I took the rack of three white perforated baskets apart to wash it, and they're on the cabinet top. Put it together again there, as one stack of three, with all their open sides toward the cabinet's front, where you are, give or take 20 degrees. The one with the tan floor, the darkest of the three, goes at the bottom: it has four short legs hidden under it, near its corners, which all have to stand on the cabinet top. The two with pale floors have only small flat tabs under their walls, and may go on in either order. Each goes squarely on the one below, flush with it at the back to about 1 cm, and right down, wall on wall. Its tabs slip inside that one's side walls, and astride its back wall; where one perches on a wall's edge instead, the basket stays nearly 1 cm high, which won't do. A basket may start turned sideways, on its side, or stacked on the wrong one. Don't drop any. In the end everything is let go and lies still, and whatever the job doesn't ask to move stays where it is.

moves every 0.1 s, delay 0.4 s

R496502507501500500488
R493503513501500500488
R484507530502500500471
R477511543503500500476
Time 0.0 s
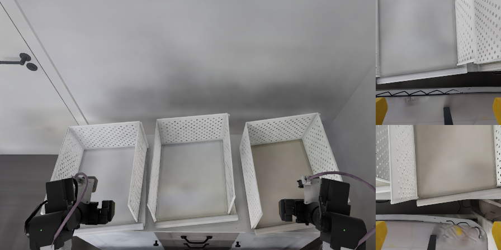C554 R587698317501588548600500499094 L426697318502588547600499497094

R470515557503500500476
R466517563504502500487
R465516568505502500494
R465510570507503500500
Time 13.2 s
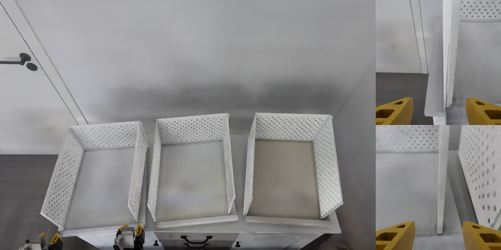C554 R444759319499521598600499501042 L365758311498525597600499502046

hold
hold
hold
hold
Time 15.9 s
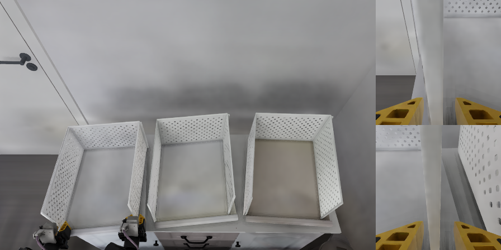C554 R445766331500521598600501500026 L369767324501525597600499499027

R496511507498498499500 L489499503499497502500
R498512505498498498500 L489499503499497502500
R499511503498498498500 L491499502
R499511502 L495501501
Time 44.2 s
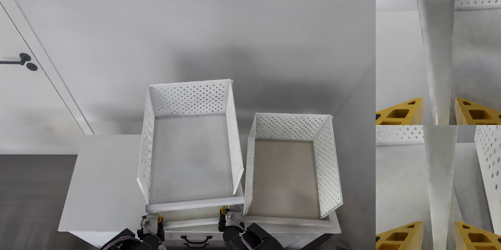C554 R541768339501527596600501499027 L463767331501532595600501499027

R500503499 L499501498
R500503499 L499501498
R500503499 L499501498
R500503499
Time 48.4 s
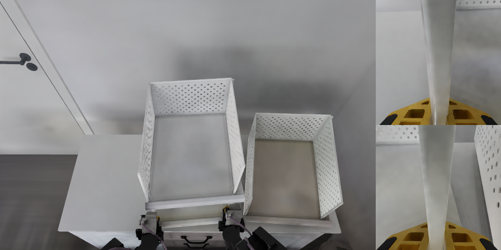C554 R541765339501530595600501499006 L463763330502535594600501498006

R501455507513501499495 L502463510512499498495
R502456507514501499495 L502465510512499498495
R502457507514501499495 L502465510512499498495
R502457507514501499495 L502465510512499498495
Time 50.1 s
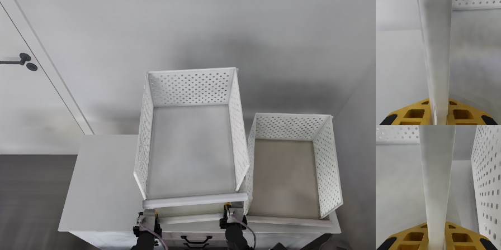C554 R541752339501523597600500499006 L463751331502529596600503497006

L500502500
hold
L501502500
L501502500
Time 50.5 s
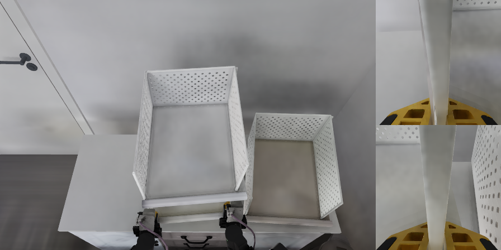C554 R540751339500523597600500500006 L462750331501528596600502498006

hold
hold
hold
hold
R501495500 L500495500
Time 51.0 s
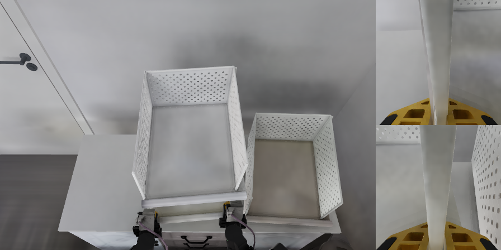C554 R540751339500523597600500500006 L462750331501528596600501499006

R501490500 L500490500
R500477500 L500477499
R499464500 L499463500
R498447501503500501494 L498446501504501501495
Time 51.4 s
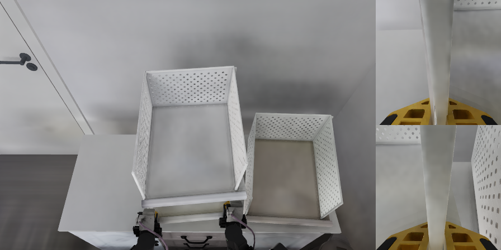C554 R540751339501523597600499499006 L462751331501529596600501499006

R498436501504500501494 L498434502505501501495
R498429502505500501494 L499426502506501502495
R498426502505500502494 L500423503507502502495
R501427502504501502494 L502422503506502502495
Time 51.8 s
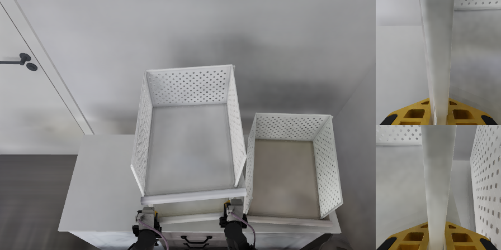C554 R541747339501527596600498499006 L462747330501534594600500499006

R503428501504500502495 L505423503506502503495
R510433501503500502495 L512426503506502503495
R516437501503500502495 L517430504505502503495
R526445501503500502495 L527439504505502503495
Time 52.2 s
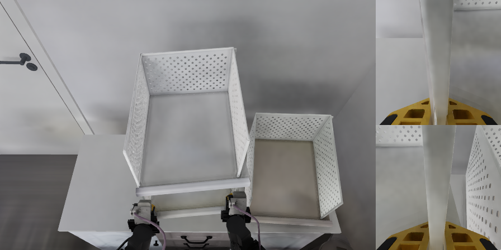C554 R541726339502527596600497499006 L463727330501534594600499499006

R533455501502500501495 L536448506504502503495
R537470500500500501495 L540464506503502502495
R536481501 L540476505502502502495
R530489502499498501495 L535484503
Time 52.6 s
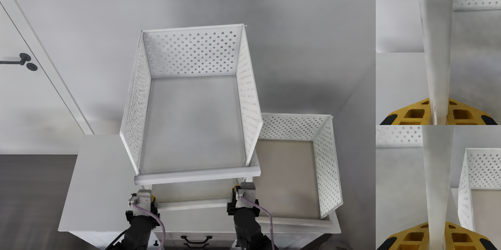C554 R545705338504524597600498496006 L467706331503532595600499497006

R530494502 L534488502502501503495
R532495502499498501495 L536489502502501503495
R533494501 L538489502503501503495
R534495500500498502495 L539489502503501503495
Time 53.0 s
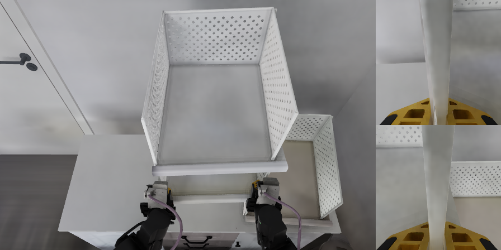C554 R560694337509523597600498492006 L482695333507531595600499493006

R535496500501498502495 L539490502503501503495
R534497501501497503495 L539490502503501504495
R534499501501497503495 L539490501503500504495
R534499500500497504495 L539490500503500504495
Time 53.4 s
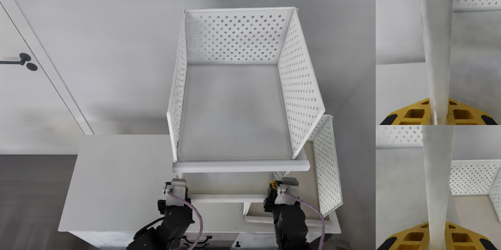C554 R574693336511524596599497489006 L495694334509532594600499490006

R533498500501497504495 L538490500503500504495
R533498502501496503495 L538491500504500503495
R533497505502495503495 L538491501504499503495
R532496507502495504495 L536491501505498503495
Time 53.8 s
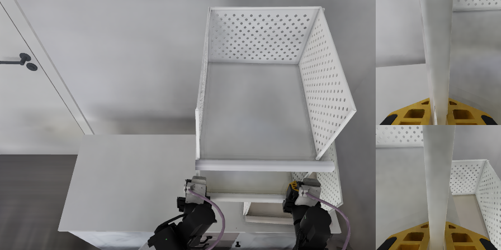C554 R588693334515525596599498485006 L510694336513532594599499487006

R532496508503494504495 L536489501506498503495
R532493508505494504495 L536488500506497503495
R531492509505494504495 L535487500507497504495
R530493510506493504495 L534489500507497503495
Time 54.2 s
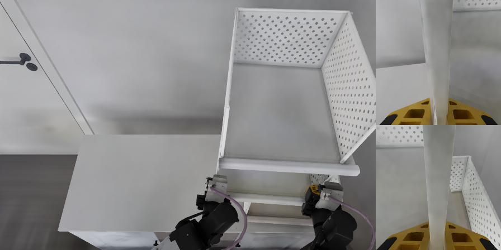C554 R603694332519526595598498481006 L525695337516533593599500483006

R527493510506493504495 L530491499507497503495
R522495509506493504495 L525491498507496504495
R512493508506493504495 L516490496506496504495
R508492508506493504495 L512490496506496504495
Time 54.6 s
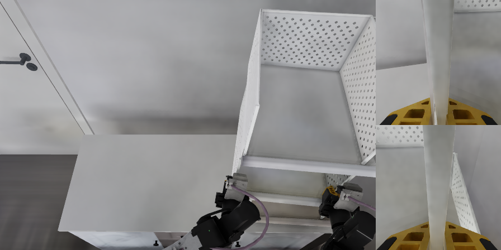C554 R618697332521527594598500479006 L539697339518532593598500481006

R506491508506493504495 L509490495507496503495
R506491508506493504495 L508490495507496503495
R505490507506493504495 L507490494506496503495
R503491507506493504495 L505489494506496504495
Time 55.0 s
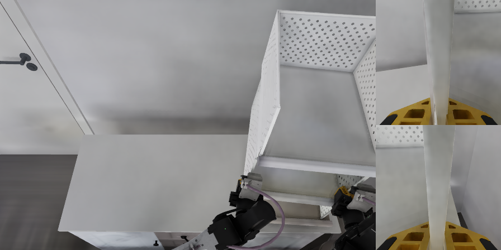C554 R627700333521526594598501478006 L549699340519531593598501480006

R500490506505493504495 L503488494506496504495
R499491506505493504495 L501489494505496504495
R499491506505493504495 L501490494505496504495
R500493507505493504495 L502492494505496503495
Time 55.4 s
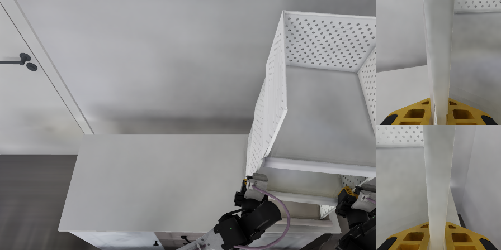C554 R632701334521524595598501478006 L553700341519530594598501480006

R498492506505493504495 L501491494505496503495
R496491506505493504495 L499490493505496503495
R495490505505493504495 L498489493505496503495
R495489505505493504495 L497489493505496503495
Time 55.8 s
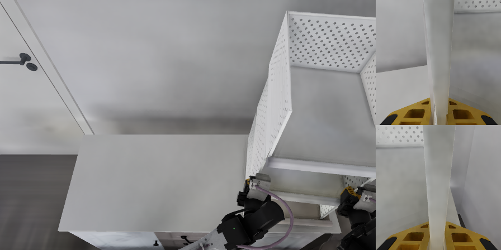C554 R634702334521524595597501478006 L555701341519530594598502480006

R495489505505493504495 L497489493505496503495
R494489505505493504495 L497489493505496503495
R494489504504493504495 L497490494505497503495
R494491503503494503495 L497492496503498503495
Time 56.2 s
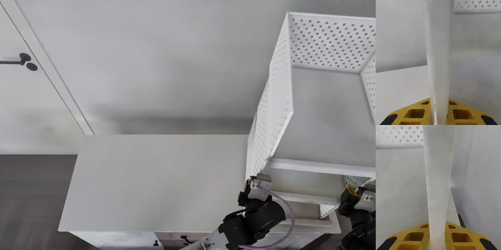C554 R634703334521524595598501478006 L556702341518530594598502480006

R494496502502496504495 L496496498502499504495
R493501502501497504495 L496499500500499504495
R494503501500497504495 L497502501500500504495
R495503501500498503495 L497502501499500503495
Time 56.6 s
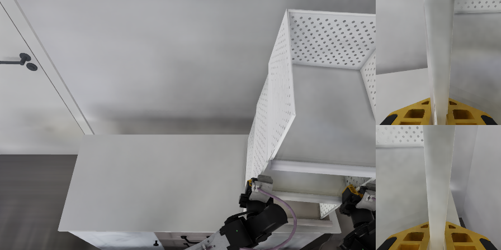C554 R635701335519521596598501481006 L556699340516526595598502483006

R496503500500498503495 L497504501
R496502500 L498504501
R496502500 L498504502
R497501500 L498504501
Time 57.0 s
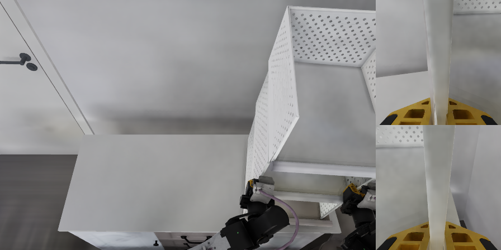C554 R634700335517520597598502482006 L556698339515524596599503484006

R497501500 L498504501
R497501500 L499504501
R497501500 L499504501
R497501500 L499504501
R498501500 L499503502
R498501500 L499504502
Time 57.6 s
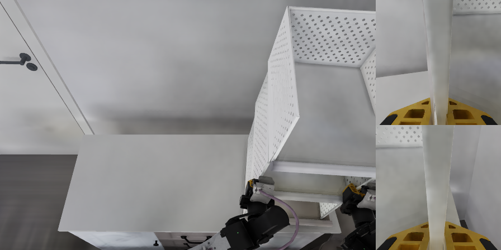C554 R634700336516520597598503483006 L556698339514524596599504484006

R498501500 L500503501
R498500500 L500503501
R498501500 L500503501
L501503501
L502503500
L502504500
L502503500
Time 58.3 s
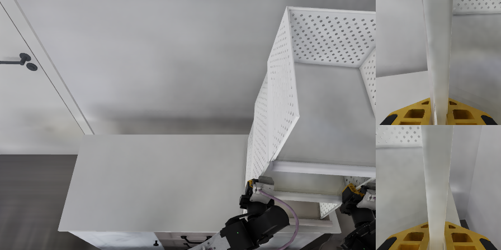C554 R634700336516520597599503483006 L556697339514525596599504484006

L502503500
L502503500
L502503500
L502503500
L502503500
R500501500 L502506500
R500503500 L502508500
R501509501501500499495 L501514501
R501513502 L501518502500500499495
R502513502 L501517501
R502511502 L501516501
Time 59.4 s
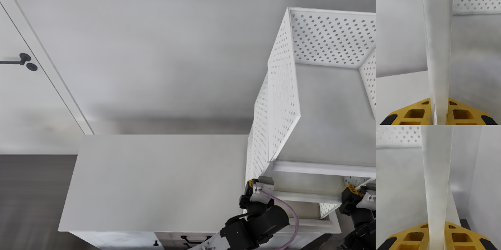C554 R634701336516521597598504483006 L555698339514525596599505484006

R502509502 L501515501
R502509502500500497495 L501514501
R501507502 L501512500
R501507502 L501512500
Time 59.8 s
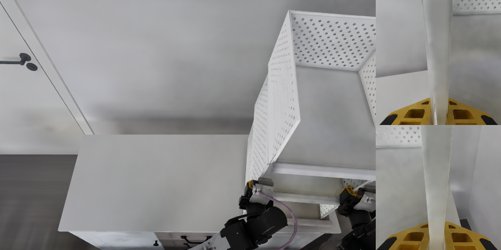C554 R634705336516520597598505483006 L556701340514524596599506484006

R502506502 L501512501
R502505502 L501511501
R502505502 L501510500
R502504502 L502510500
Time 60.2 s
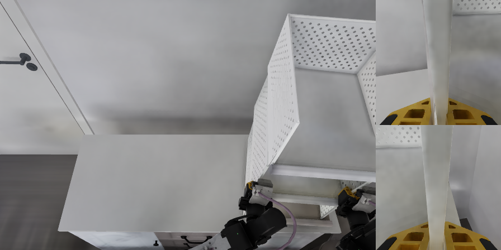C554 R634708336516520597598505483006 L556704340514524596599506484006

R502503502 L502509500
R502502502 L501508500
R502501502499500497495 L501508500
R502501502499500497495 L501507500
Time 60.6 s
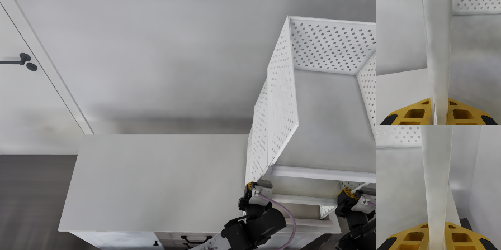C554 R634709336516520597598505483006 L556705340514524596598506484006

R502501502500500497495 L501507500
R502500502500500497495 L501507500
R502500501 L501506500
R502499500 L501504500
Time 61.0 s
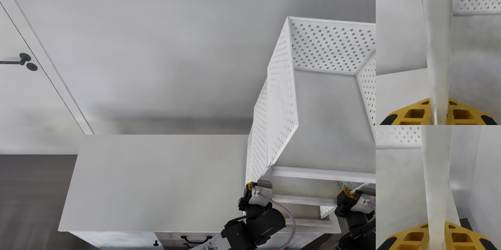C554 R634710336516520597598505483006 L556705340514524596598506484006

R502499500 L501503500
R502499500 L501503500
R502499500 L501503500
R502499500 L501502501
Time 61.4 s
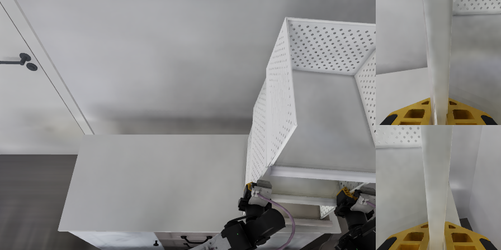C554 R634710337516520597598505483006 L556706340514524596599505484006

R502499500 L501502501
R502499500 L501502500
L501502500
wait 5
R502499499 L501501500
R502499499 L502501499
R502498497 L502500498
R502498496 L502499497
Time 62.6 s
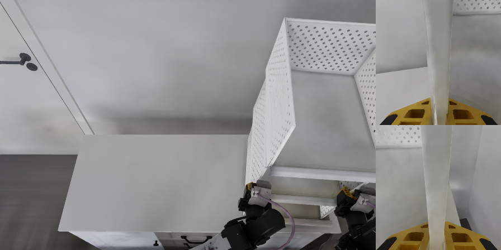C554 R634710337516520597599504483006 L556707340514525596599505484006

R501498496 L502499497
R501498494 L503499496
R502499493 L503500495
R503500493 L504501494
R503501492 L505502495
R504503492499501499495 L505503495
R503503493 L504505496499501499495
R502504494499501498495 L503507497
R501504494498501497495 L502510498499501498495
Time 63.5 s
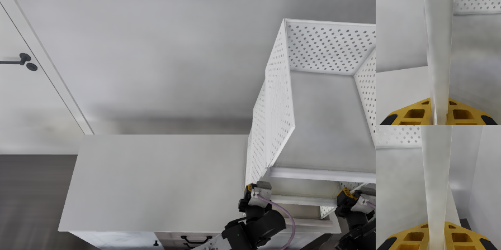C554 R634710336515520597599504484006 L556707339514525596599504484006

R500505495498501496495 L502513498498501498495
R500505495498501497495 L501513498498501498495
R499506495497501497495 L500513499498501498495
R499507496497501497495 L500512499
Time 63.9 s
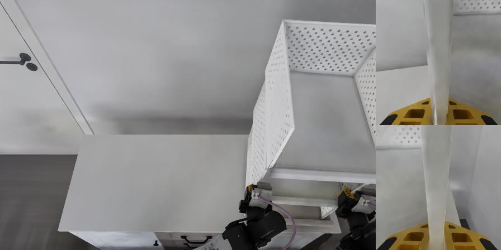C554 R635710336515519597599503484006 L557708339514525596599503485006

R498507496497501498495 L500512499497502499495
R499507495497501498495 L500512498497502499495
R499507495497501498495 L501512498497502499495
R499507495497501498495 L501512497497502500495
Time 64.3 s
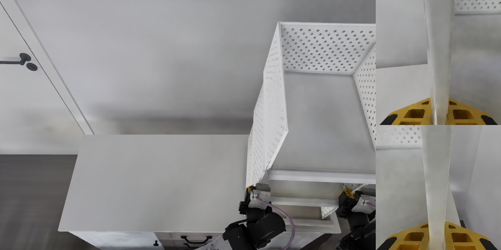C554 R635710336516519597599500484006 L557710339515524596599500485006

R499507495497501498495 L501512497497502500495
R499507496497501498495 L501512498497502500495
R499507496497501498495 L501512498497501500495
R499507497498501498495 L502511498497501500495
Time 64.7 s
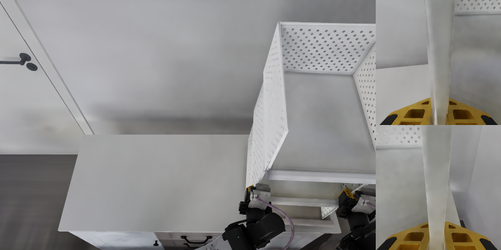C554 R635710336516519597599500484006 L557710339515524596599500485006

R500507498 L502511499
R500508498 L502510500
R500508498 L502510500
R500507498 L503509499
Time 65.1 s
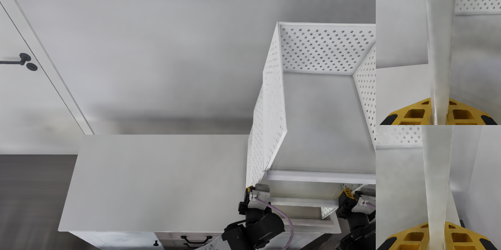C554 R635709335516519597599499484006 L556710338515524596599499484006

R500506499 L503509500
R500505500 L502509500
R500505500 L502509500
R500505500 L502509500
